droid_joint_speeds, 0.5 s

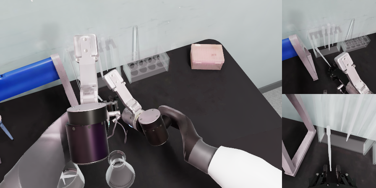R joints 47 4 -54 -48 46 19 -14, 672 22 49, 79 32 -51, 38 -92 1, 20. L joints -74 32 72 -101 -124 33 74, 542 60 240, 66 -12 -74, -18 -98 0, 23. Camera 183 73 796, 53 -18 -83, -32 -95 0

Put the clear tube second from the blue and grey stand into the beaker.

[0.05, -0.08, -0.01, 0.20, -0.02, -0.08, 0.07, 0.73, 0.00, 0.00, 0.00, 0.00, 0.00, 0.00, 0.00, 0.66]
